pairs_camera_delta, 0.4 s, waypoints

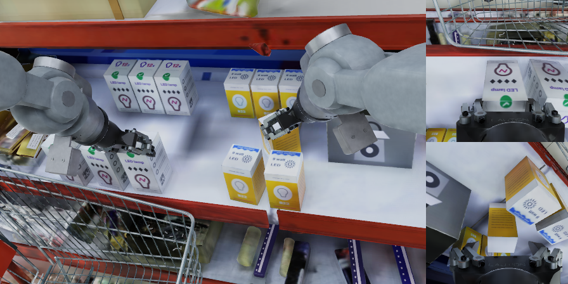R 137 -31 852, -11 18 98, -89 42 -18, 86. L -146 23 919, 32 27 91, -94 -7 35, 61. Camera 705, -20 -71 -68

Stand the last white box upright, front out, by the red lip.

R: position x=+1 y=+1 z=+0 rotation rx=+0.0 ry=+0.0 rz=-0.1 grip=+1 | L: position x=+0 y=+0 z=+0 grip=+18
